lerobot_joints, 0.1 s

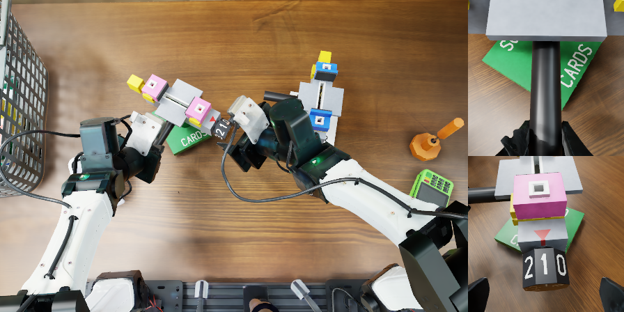R joints 34 92 48 8 -18 -12, 333 39 132, 46 69 -56, 83 -56 -1, 83. L joints 4 72 35 -18 21 26, 311 212 95, 57 -32 -76, -49 -87 0, 20. Camera 30 32 906, 30 1 -95, 0 -100 -1
{"right_j1.pos": 34.3, "right_j2.pos": 92.4, "right_j3.pos": 48.2, "right_j4.pos": 8.1, "right_j5.pos": -17.9, "right_j6.pos": -12.2, "right_grip.pos": 81, "left_j1.pos": 4.2, "left_j2.pos": 72.4, "left_j3.pos": 35.4, "left_j4.pos": -18.2, "left_j5.pos": 20.6, "left_j6.pos": 25.7, "left_grip.pos": 20}

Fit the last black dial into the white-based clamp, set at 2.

{"right_j1.pos": 38.2, "right_j2.pos": 84.4, "right_j3.pos": 41.8, "right_j4.pos": 6.3, "right_j5.pos": -3.8, "right_j6.pos": -1.2, "right_grip.pos": 82, "left_j1.pos": 4.2, "left_j2.pos": 72.4, "left_j3.pos": 35.4, "left_j4.pos": -18.2, "left_j5.pos": 20.6, "left_j6.pos": 25.7, "left_grip.pos": 13}
